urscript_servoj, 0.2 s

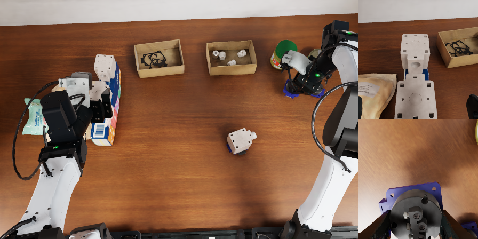R joints -15 132 109 -65 -12 -70, 448 -332 62, 9 20 -98, 81 -58 -5, 41. L joints 7 75 36 8 11 7, 389 269 182, 87 -8 -49, -9 -100 1, 89. Camera 19 37 900, 36 0 -93, -3 -100 -1
servoj([-0.2560, 2.3111, 1.8939, -1.1276, -0.2179, -1.2175]) # right
rq_move(146) # right
servoj([0.1265, 1.3064, 0.6366, 0.1373, 0.1923, 0.1191]) # left
rq_move(21) # left

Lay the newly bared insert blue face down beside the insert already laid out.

servoj([-0.2629, 2.3315, 1.8939, -1.0940, -0.2350, -1.2774]) # right
rq_move(177) # right
rq_move(19) # left
